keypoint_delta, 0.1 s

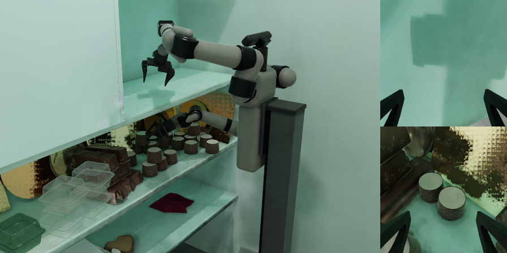R -196 710 1815, -89 44 -11, -12 0 99, 74. L -150 428 1734, -25 96 15, 96 22 20, 89. Camera 858, 0 34 94, 100 0 0

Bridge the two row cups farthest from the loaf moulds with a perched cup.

R489504562501497493498498502
